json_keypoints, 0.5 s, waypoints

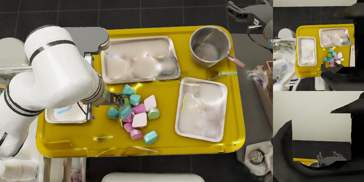R 521 -225 179, 81 13 -58, 15 -99 -2, 62. L 300 112 110, 7 -2 -100, -1 -100 2, 49. Camera 164 4 700, 27 6 -96, 0 -100 -6
{"right": {"points": [424.0, -240.6, 248.5, 514.5, -184.1, 180.1, 527.0, -265.1, 178.7]}, "left": {"points": [290.8, 113.8, 229.6, 299.4, 77.6, 110.4, 300.2, 146.3, 109.4]}}

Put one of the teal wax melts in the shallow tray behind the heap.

{"left": {"points": [275.0, 86.9, 209.8, 275.3, 53.4, 89.7, 275.6, 121.0, 89.9]}}
